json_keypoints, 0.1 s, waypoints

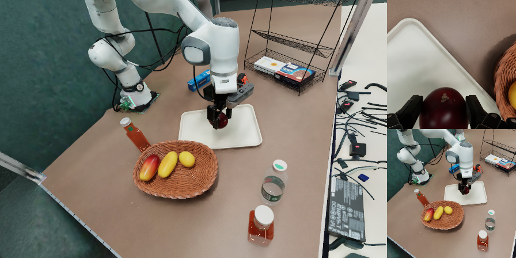R 601 -106 118, -5 -13 -99, -28 -95 14, 64. Camera 824 -542 635, -46 51 -73, 86 46 -21
{"arm": {"points": [606.7, -91.2, 236.9, 612.8, -66.6, 112.4, 589.0, -146.1, 123.7]}}

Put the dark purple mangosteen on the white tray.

{"arm": {"points": [619.7, -38.7, 223.5, 621.6, -29.9, 101.9, 609.5, -71.2, 106.4]}}
